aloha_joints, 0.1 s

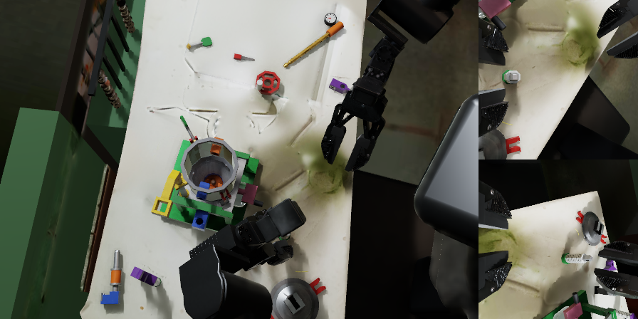R joints 133 -87 -77 -131 -33 -3 18, 175 -161 72, 9 76 -65, 97 -20 -11, 28. L joints -71 45 -96 -117 12 19 -64, 268 27 91, -36 -35 -87, -70 72 0, 30. Camera 304 198 1105, 8 -29 -96, -97 -26 0
[-1.248, 0.783, -1.681, -2.035, 0.209, 0.326, -1.120, 0.37, 2.324, -1.524, -1.347, -2.284, -0.574, -0.061, 0.323, 0.34]

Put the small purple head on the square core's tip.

[-1.248, 0.783, -1.681, -2.035, 0.209, 0.326, -1.120, 0.38, 2.290, -1.504, -1.392, -2.268, -0.469, -0.050, 0.431, 0.35]
